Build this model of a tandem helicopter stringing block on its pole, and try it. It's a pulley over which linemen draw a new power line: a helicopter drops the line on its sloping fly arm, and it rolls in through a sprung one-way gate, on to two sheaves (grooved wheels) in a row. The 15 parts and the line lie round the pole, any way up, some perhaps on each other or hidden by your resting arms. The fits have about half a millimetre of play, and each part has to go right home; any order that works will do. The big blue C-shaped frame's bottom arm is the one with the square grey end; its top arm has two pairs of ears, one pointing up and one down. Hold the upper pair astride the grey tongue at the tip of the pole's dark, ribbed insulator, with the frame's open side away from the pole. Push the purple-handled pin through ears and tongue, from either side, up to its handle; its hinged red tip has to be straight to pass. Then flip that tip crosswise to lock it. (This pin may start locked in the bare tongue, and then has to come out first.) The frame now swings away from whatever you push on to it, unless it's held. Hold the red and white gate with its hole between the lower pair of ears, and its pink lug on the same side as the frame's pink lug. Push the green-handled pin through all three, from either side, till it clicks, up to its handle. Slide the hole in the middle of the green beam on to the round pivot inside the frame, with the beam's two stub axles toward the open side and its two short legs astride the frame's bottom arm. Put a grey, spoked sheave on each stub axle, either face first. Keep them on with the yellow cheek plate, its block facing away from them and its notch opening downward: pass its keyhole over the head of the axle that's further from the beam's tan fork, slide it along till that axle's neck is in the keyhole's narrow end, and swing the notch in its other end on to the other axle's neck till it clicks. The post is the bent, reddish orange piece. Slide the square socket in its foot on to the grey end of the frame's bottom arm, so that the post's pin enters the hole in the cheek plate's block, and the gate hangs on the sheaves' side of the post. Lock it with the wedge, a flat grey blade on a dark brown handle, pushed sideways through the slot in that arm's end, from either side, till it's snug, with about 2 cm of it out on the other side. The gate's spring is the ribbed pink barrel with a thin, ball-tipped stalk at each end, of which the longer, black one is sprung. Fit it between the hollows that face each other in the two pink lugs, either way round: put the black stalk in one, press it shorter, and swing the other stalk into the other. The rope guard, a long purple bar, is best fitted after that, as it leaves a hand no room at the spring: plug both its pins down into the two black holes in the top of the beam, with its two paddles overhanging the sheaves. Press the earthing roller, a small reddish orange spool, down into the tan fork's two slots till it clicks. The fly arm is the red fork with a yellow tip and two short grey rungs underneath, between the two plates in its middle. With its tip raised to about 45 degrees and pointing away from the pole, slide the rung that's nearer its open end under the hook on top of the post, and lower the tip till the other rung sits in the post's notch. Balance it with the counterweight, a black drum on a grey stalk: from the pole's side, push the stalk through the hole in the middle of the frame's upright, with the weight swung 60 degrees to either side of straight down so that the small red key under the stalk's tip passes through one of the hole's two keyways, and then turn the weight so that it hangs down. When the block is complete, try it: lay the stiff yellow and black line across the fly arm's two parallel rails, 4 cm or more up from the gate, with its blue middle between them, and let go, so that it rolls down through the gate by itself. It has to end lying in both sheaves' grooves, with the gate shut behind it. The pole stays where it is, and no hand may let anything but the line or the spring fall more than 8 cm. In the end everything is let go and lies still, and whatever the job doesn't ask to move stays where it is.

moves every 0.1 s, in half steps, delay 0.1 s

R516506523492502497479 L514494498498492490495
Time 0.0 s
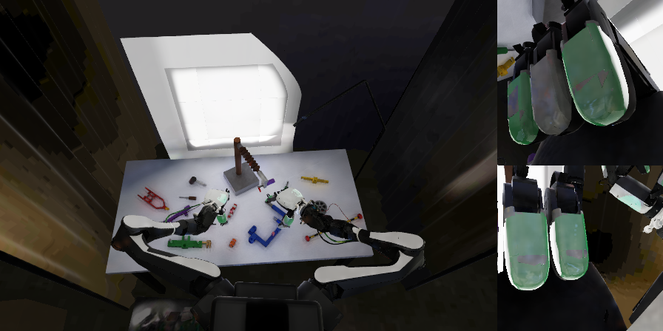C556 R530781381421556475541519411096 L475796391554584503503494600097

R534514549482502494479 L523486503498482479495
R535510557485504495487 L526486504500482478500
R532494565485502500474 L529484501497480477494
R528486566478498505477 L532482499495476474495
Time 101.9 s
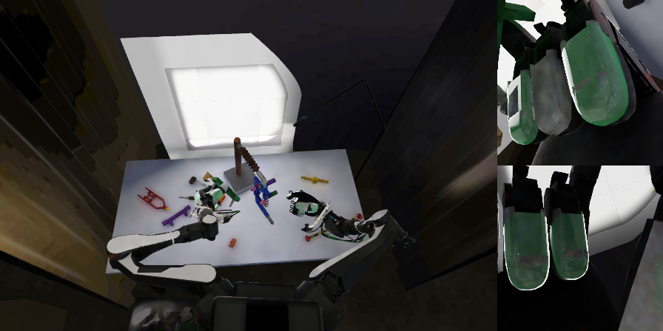C556 R547762385454413518547459422039 L473756400546489588436565541028

R462522457476494510505
R456526453474492511505
R449528452471492514505
R456526458475494513505
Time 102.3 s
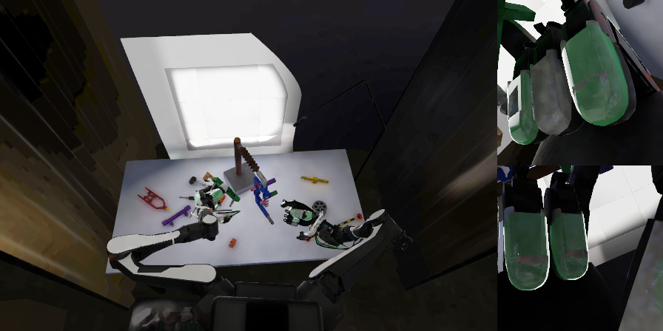C556 R540766377459414530553451431040 L473756400546489588436565541028

R452526457473494513506
R446528455471494514505
R453524461475494513505
R446524460475494513506
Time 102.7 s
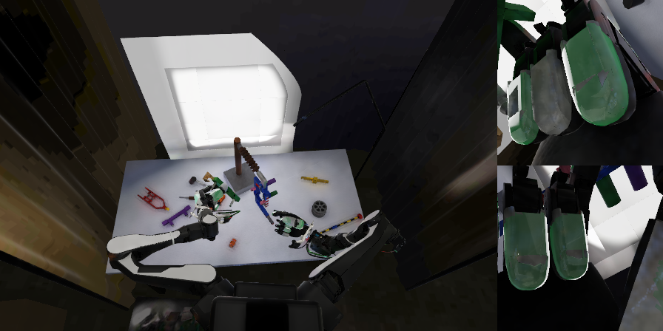C556 R532771370464417542560445442041 L473756400546489588436565541028

R439526458471494514505
R447522462476494515505
R440522465476494515505
R430522469472496516505
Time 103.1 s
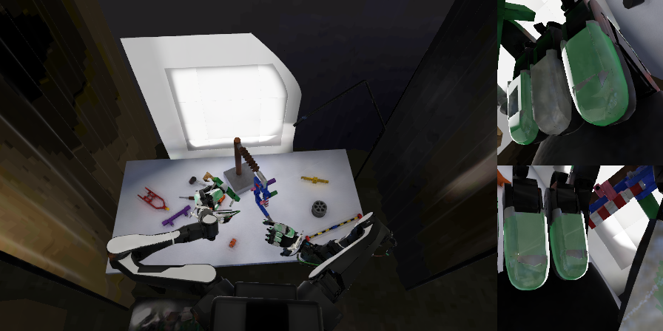C556 R522775364469421553566442452042 L473756400546489588436565541028

R434520471474496515505
R426518479478494516505
R421520492478496514505
R419522499479498513500
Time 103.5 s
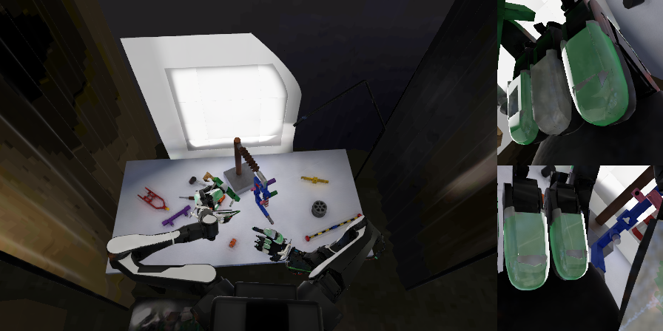C556 R511779361473429565570440463043 L473756400546489588436565541028

R421516514485498511500
R424512530490500508500
R429508538494502507500
R439500550498504505500
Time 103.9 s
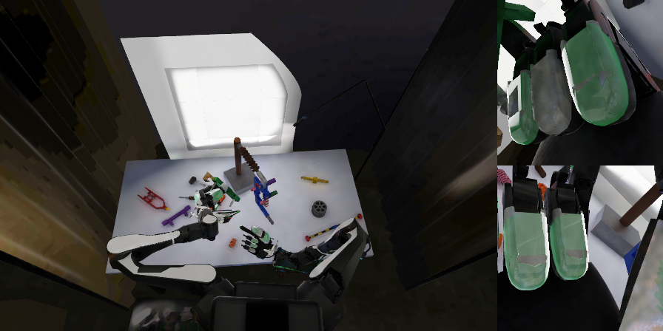C556 R499784365477434571573439468043 L473756400546489588436565541028

R446496557500506504500
R456492560502506504500
R470492541
R480492535503504501500
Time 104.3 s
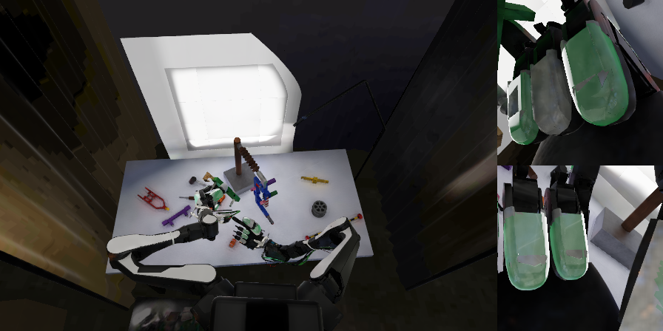C556 R491784376481434573572440465043 L473756400546489588436565541028

R484492535502506499500
R489492535
R490490528503504501500
R492492523
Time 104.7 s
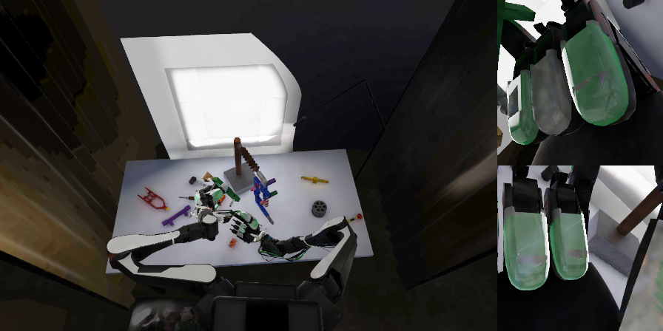C556 R488783382483434573571440462043 L473756400546489588436565541028

R493496520
R494496518500502500500
R494496518
R494496516500502500500
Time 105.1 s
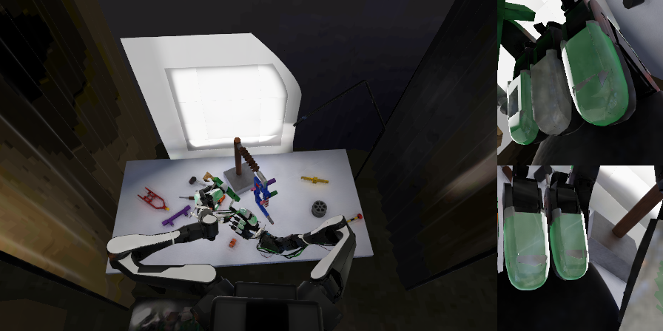C556 R488782385484433573570441461043 L473756400546489588436565541028

R495498513
R497498508
R497498503
hold
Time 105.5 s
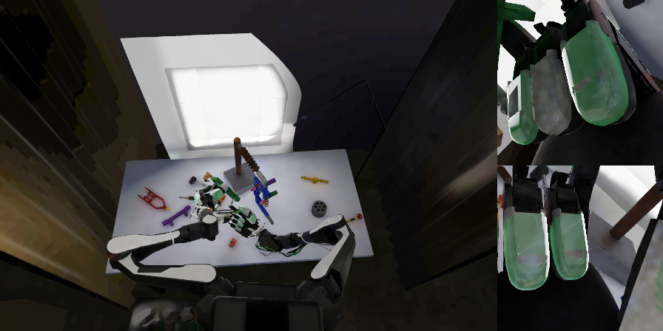C556 R487782387485433573570441460043 L473756400546489588436565541028

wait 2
R499482522502502499500
R496462543
R497456545
R501460539
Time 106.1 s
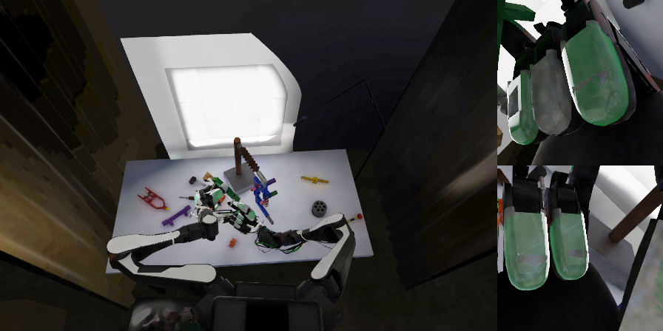C556 R486779391485433573570440460043 L473756400546489588436565541028

R500476522503502501491
R502488510503502501491
R501496502500500500495
hold
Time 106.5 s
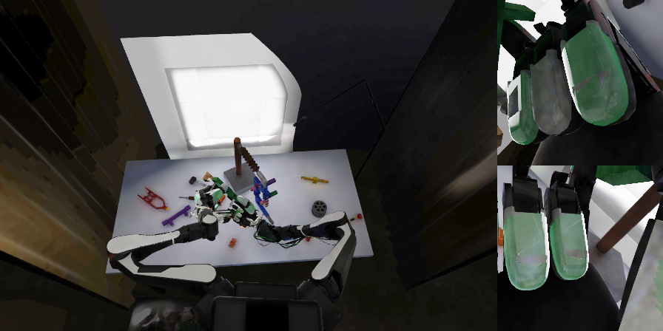C556 R486774395486432572570442458040 L473756400546489588436565541028

hold
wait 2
R500500500500500500492
R500500500500500500492
R500500500500500500494
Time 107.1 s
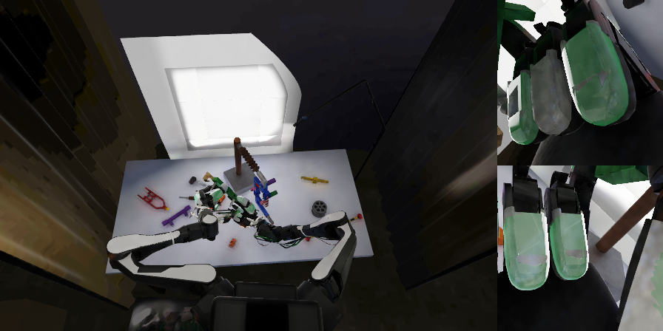C556 R486774395486432572570442458035 L473756400546489588436565541028

hold
hold
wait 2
R501500502500500500486
R501500502500500500486
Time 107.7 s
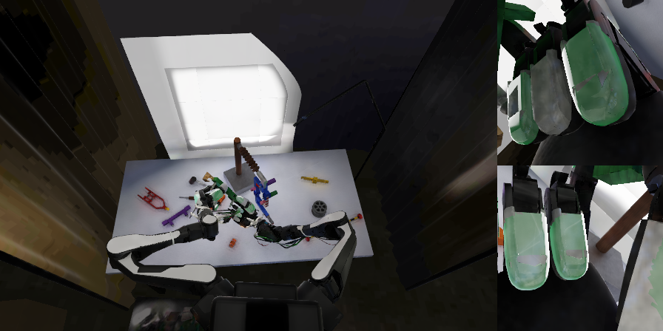C556 R486774395486432572570442458030 L472757400546490588436565541027

R500502500500500500492
R500502500500500500493
R500500500500500500493
R500500500500500500485
hold
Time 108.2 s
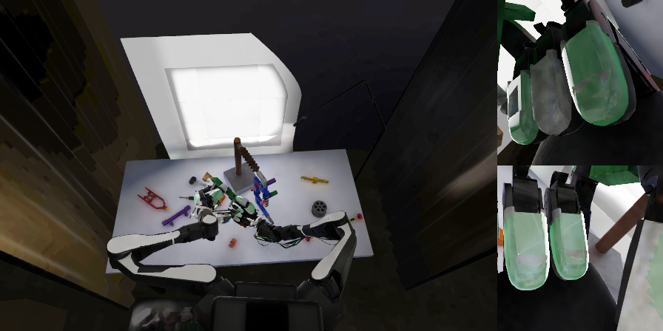C556 R486774395486432572570442458027 L472757400546490588436565541027

hold
hold
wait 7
L503502501498500501529
L503504503499500503529
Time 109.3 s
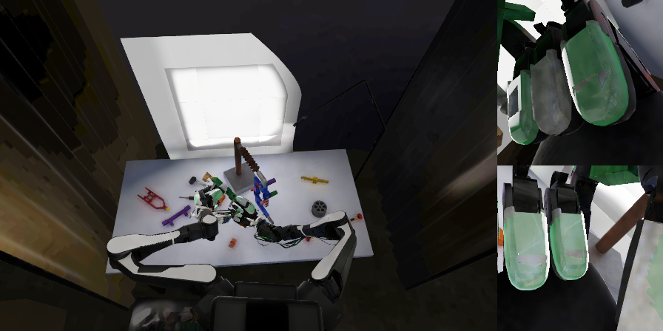C556 R486774395486432572570442458027 L472757400546490588436565541028

L501502502501500502522
L496504502499498503513
L494502502499498503509
L492504501499498503507
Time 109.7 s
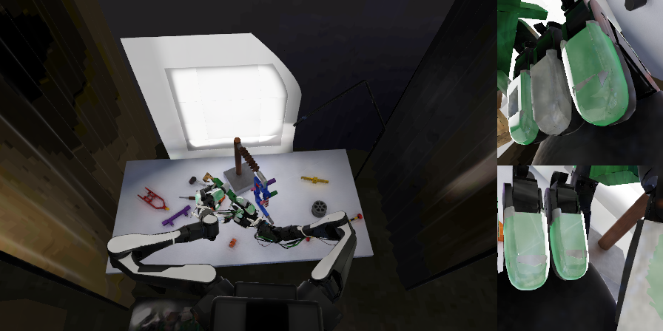C556 R486775395485433573569441459027 L474756400547489588437565542045

L480502489499498503505
L473498477499498503505
L469496474499498503505
L473496477
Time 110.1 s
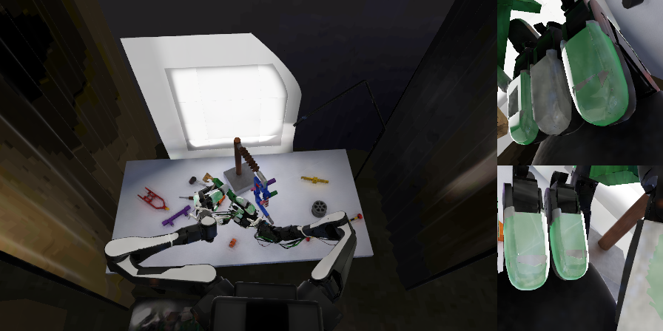C556 R486775395485433573569441459027 L472756397548490587437565542047

L481496486
L485498489
L486498488
L484498487
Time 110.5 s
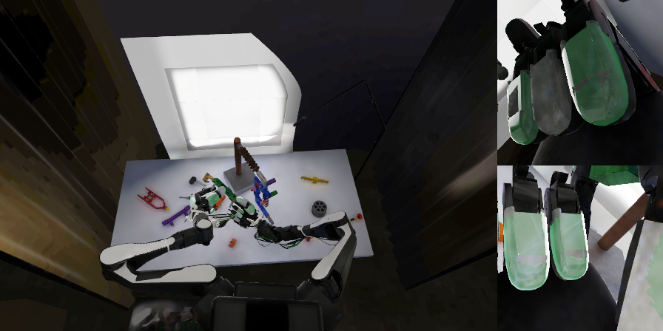C556 R486775395486433573569441459027 L469755395548490587437565542047

L482496488
L482496488
L485498489
L489500494
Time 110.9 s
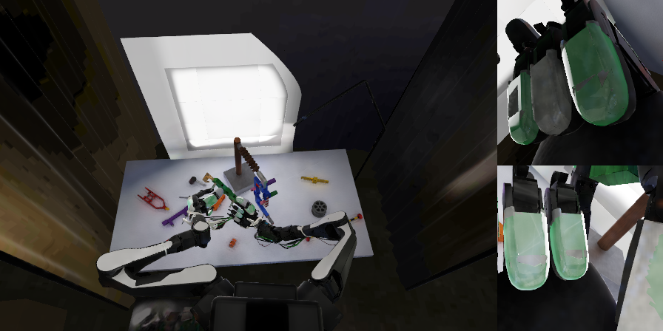C556 R486775395486433573569441459027 L467755393547490587437565542047

L494502496
L497502497
hold
hold
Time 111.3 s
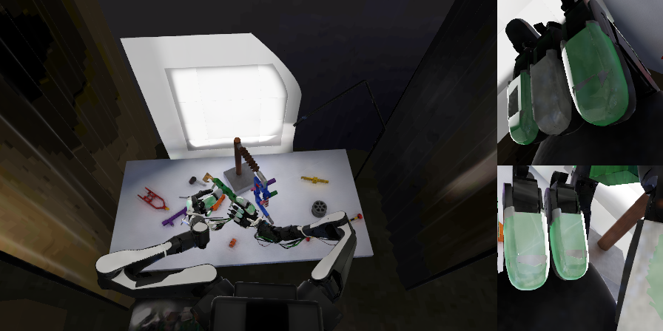C556 R486775395486433573569441459027 L466755392547490587437565542047

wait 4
L493530499487502499500
L486558497473504498500
L484556498475504497500
L474550515478502500492
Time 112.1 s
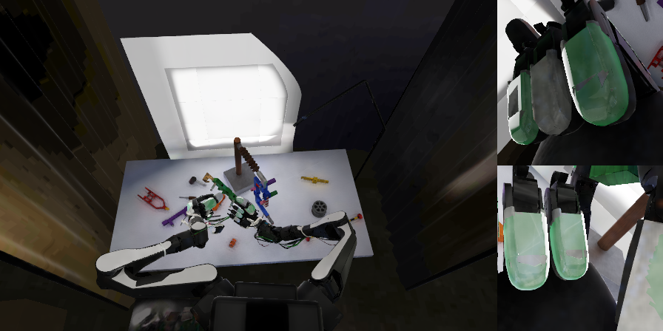C556 R486775395486433573569441459027 L466762390550500587438570536048

L469558524475506502492
L469552528477504501495
L467538544485506500491
L465526560488508498492
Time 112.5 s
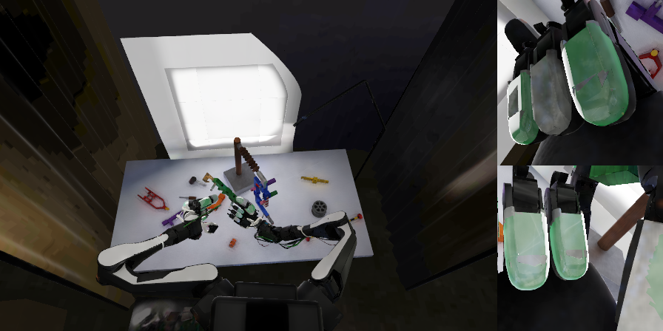C556 R486775395486433573569441459027 L461772393553515583438574526043

L458524570491508499495
L468512553
R505500472 L471498554503506497500
R512500445 L468494559502512495500
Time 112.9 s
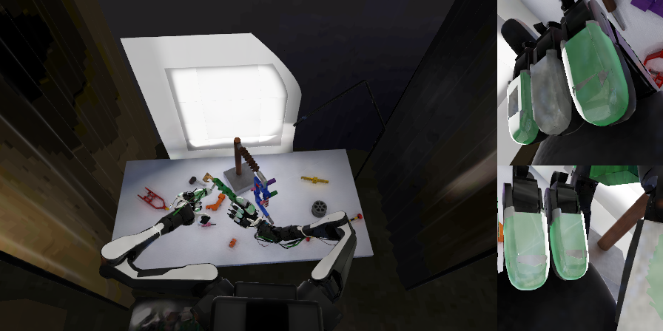C556 R486775395486432572569441458027 L454776403558520579440576525038

R515504427 L459488574506512493500
R513508449 L464488554505504496500
R530504463496496484490 L484492529
R549496466496492469490 L499498509
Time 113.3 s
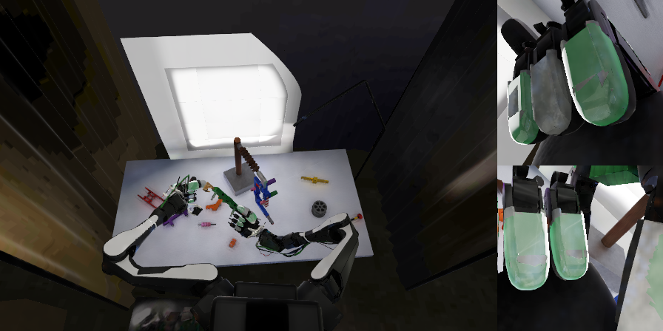C556 R488775384484432572569440459027 L448775413563517576443576530038

R566484470497488462490 L506500504
R576480479498488460490 L503500503
R574480486499488461490 L530512505498514505500
R569480488500490465490 L557524506496524510500
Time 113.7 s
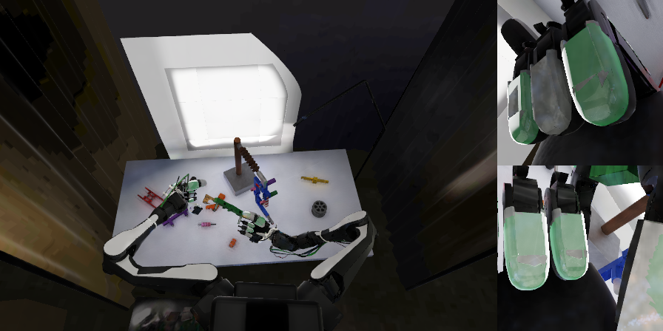C556 R495773376461440570557425467027 L449776413565518574443576531038

R555484492501494471490 L561524507497522508500
R554486490502492473490 L565524505496524510500
R554490484498488470490 L567526504495528513500
R546492485500490474490 L558520508498524510500
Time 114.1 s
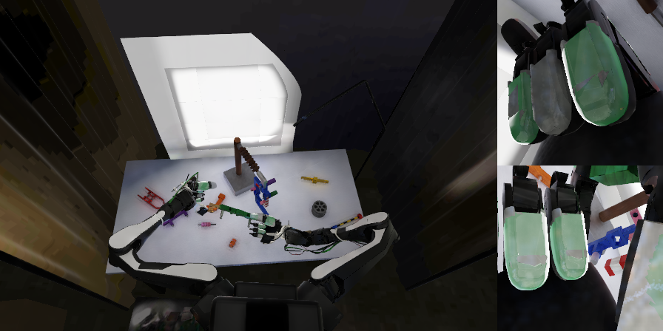C556 R504771372444449565545415472027 L460780413575526561443573539038

R552494493500492474490 L563518506498524510500
R556498494499488472490 L567520504497528514500
R548498495497490477490 L558514504498522510500
R557502506496490476490 L564512501499524509500
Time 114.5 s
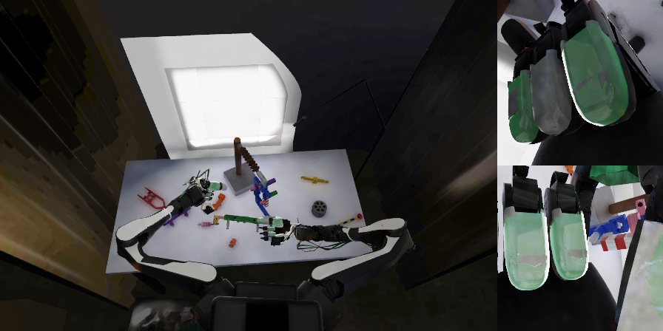C556 R511772368430461559532408477027 L472784414582534547445569547038

R569510510495484472490 L567514500499530513500
R557508513497488477490 L553510502500522511500
R562510533495494483490 L557504502501520508500
R566516533491488484490 L558506497501524513500
